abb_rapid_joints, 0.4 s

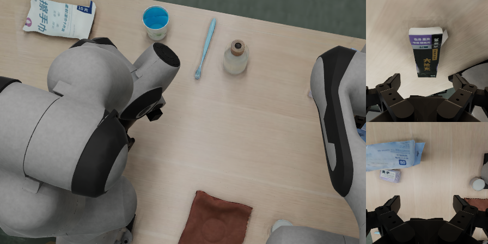R joints -1 -40 0 -152 0 112 46, 334 -251 314, -1 0 -100, -100 3 1, 85. L joints 17 -8 -29 -167 22 126 -27, 204 284 84, -42 44 -79, -72 -69 0, 85. Camera -133 1 1334, 32 7 -94, 22 -98 0
T_ROB_R: MoveAbsJ [-0.8,-39.7,0.3,-152.2,0.4,112.1,46.0], vmax, fine, tool0;
T_ROB_R: g_MoveTo 84.9;
T_ROB_L: MoveAbsJ [17.2,-8.1,-28.6,-167.2,21.7,126.2,-27.0], vmax, fine, tool0;
T_ROB_L: g_MoveTo 84.9;

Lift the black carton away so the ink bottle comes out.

T_ROB_L: MoveAbsJ [21.3,0.1,-27.2,-168.2,32.5,132.6,-34.5], vmax, fine, tool0;
T_ROB_L: g_MoveTo 84.2;
